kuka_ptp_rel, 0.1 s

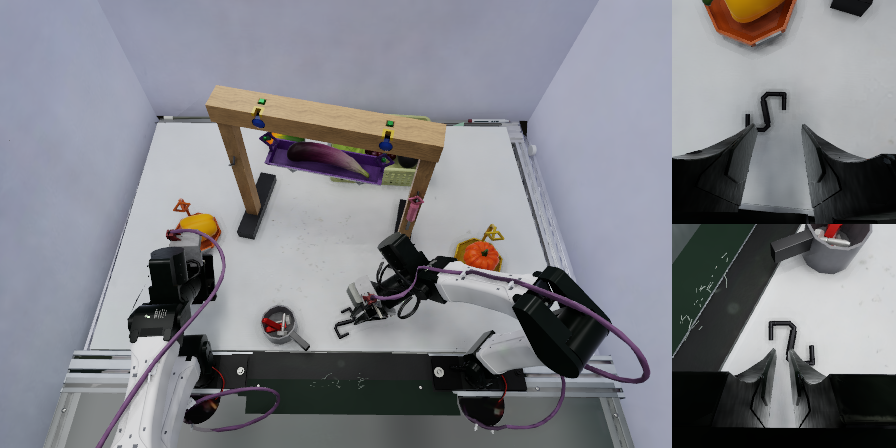R joints 44 80 32 -11 -55 -57, 108 -35 50, -35 79 -50, 90 43 4, 15. L joints 3 26 22 -40 -1 0, 183 322 76, 72 7 -69, 7 -100 -2, 47. Camera -172 21 944, 51 -1 -86, 0 -100 1

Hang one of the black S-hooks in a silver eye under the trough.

R: PTP_REL {A1 -0.04, A2 0.06, A3 0.10, A4 -0.10, A5 -0.04, A6 -0.33}
R: GRIP(13.7)
L: PTP_REL {A1 0.30, A2 0.78, A3 -0.52, A4 1.07, A5 0.34, A6 -0.13}
L: GRIP(45.8)
